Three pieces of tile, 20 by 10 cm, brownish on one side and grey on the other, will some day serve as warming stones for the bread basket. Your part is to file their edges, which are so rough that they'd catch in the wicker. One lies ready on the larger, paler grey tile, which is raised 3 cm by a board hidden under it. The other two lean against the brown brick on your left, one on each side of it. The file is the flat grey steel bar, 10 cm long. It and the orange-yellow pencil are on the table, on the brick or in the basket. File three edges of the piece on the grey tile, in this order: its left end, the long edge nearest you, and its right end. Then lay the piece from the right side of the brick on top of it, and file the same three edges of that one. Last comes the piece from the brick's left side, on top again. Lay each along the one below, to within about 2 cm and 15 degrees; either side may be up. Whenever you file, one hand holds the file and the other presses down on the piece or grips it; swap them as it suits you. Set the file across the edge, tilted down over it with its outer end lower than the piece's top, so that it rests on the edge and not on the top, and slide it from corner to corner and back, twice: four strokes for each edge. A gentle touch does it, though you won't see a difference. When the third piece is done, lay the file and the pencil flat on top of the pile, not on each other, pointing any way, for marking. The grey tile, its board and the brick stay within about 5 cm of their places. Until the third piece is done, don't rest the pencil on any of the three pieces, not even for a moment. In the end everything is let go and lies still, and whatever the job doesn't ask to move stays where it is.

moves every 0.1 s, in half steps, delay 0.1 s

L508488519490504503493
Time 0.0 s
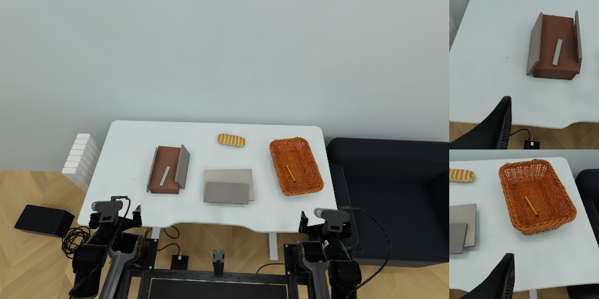C557 R578702315511562578599499487100 L415702327499564577600499502100

L513476539480506506493
L527472586465512509484
L538472623457516511487
L545498647453518510482
L546522655454520508488
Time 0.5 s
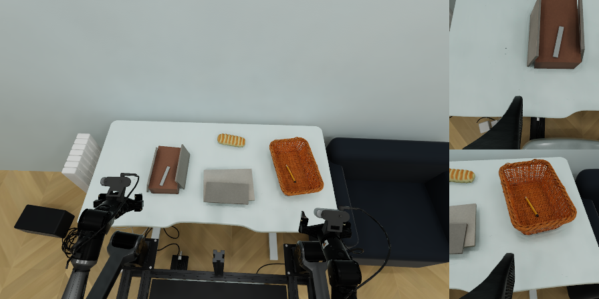C557 R578702315511562578599499487100 L419699340498580560600506495079

L543556647458518505485
L539576639460514503490
L536598626462512501486
L533610614464510501490
L527626596468510500488
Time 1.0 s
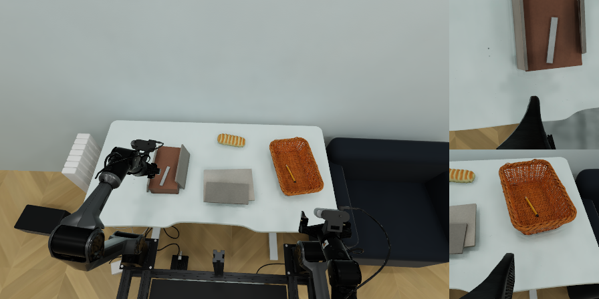C557 R578702315511562578599499487100 L427714368499596529598507481055

L525634586470508500492
L521642569470506498489
L520646557472506498492
L515624537478504498493
L512600523482504499500
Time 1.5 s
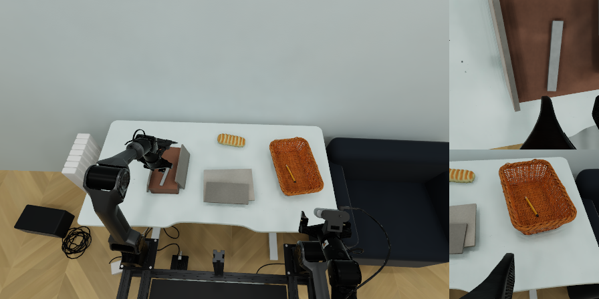C557 R578702315511562578599499487100 L431743382499600505596503473038

L507558515490502499500
L505526512
L505508508
L502502506
L502502506
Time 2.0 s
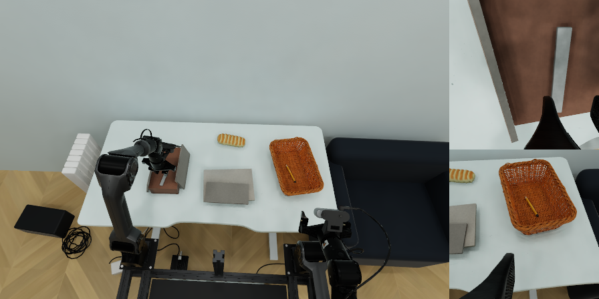C557 R578702315511562578599499487100 L432753383499600499596501471035

L502504506
L502504504
hold
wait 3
L498520502500498500495
L496540506500498500495
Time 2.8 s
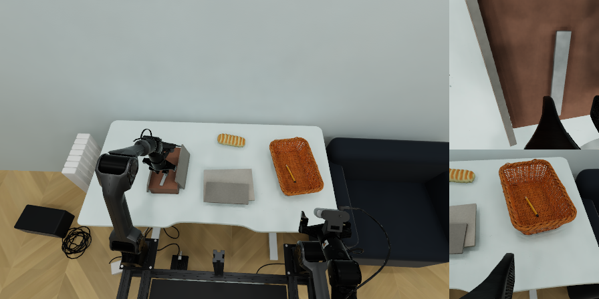C557 R578702315511562578599499487100 L433754384499600499596500472034

L496550506
L498550504
L500538502502500500500
L502528500
L502516498
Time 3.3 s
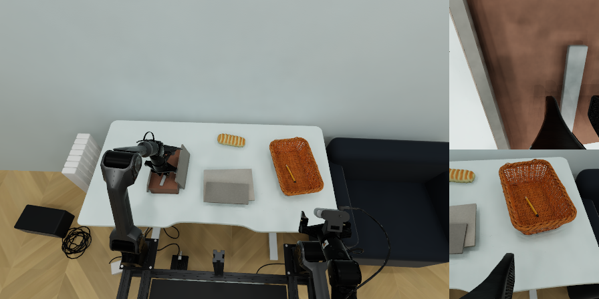C557 R578702315511562578599499487100 L433762386500600500596500472031

L499510492
L499506490
L499504490
L499504490
L499504490
L499504490
L499504492
